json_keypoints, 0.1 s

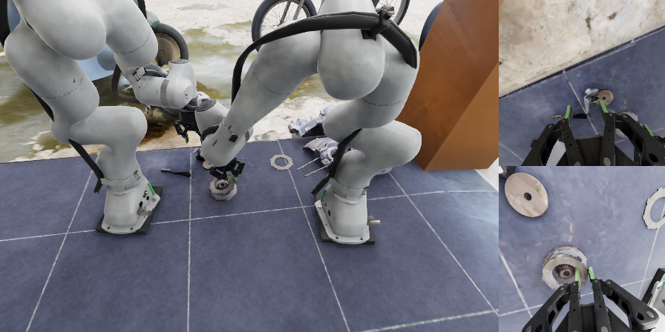R 79 23 52, 5 -17 -98, 26 -95 18, 23. L 258 198 95, -1 -1 -100, -7 -100 1, 62. Camera -610 -80 788, 72 4 -69, 5 -100 0
{"right": {"points": [73.2, 44.0, 170.0, 73.1, 43.2, 48.1, 84.2, 2.7, 55.8]}, "left": {"points": [258.6, 199.2, 215.4, 255.1, 157.7, 95.7, 261.0, 239.3, 95.2]}}

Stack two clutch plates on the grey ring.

{"right": {"points": [73.3, 54.5, 167.3, 78.7, 34.7, 48.6, 83.9, 16.1, 53.7]}, "left": {"points": [258.7, 199.1, 215.4, 255.2, 157.5, 95.7, 261.1, 239.5, 95.2]}}
